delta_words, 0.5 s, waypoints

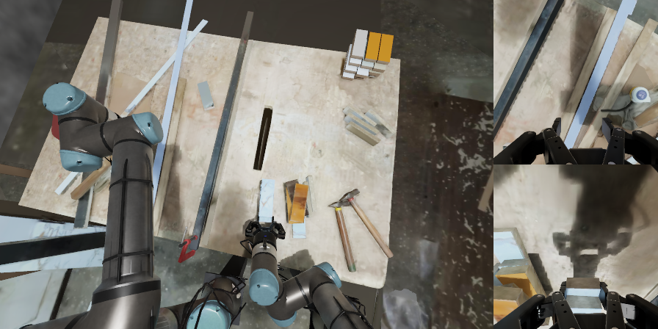R 15 855 -13, 4 83 55, -100 1 6, 51. L -435 705 260, -1 100 3, -96 0 -29, 66. Camera 935, -7 97 23, 100 7 0

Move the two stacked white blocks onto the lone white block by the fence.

R left 56 up 52 away 90 ccw 3 close 39 L right 0 tipaway 0 close 1
